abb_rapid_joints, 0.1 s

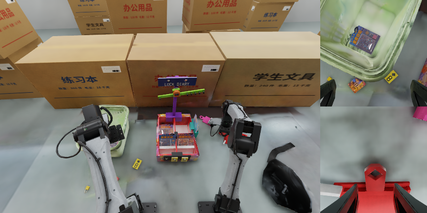R joints -16 132 109 -68 10 -81, 414 -353 30, -7 -16 -98, 91 -42 0, 47. L joints 25 73 87 -78 1 2, 247 313 273, 42 17 -89, 38 -92 0, 95. Camera -71 69 822, 68 1 -73, -1 -100 -2
T_ROB_R: MoveAbsJ [-16.4,132.4,108.8,-67.9,10.0,-81.2], vmax, fine, tool0;
T_ROB_R: g_MoveTo 47.1;
T_ROB_L: MoveAbsJ [25.0,72.6,87.4,-78.1,0.9,2.2], vmax, fine, tool0;
T_ROB_L: g_MoveTo 95.5;

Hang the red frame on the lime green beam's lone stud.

T_ROB_R: MoveAbsJ [-17.1,132.8,106.1,-64.5,9.8,-81.8], vmax, fine, tool0;
T_ROB_R: g_MoveTo 46.4;
T_ROB_L: g_MoveTo 95.9;
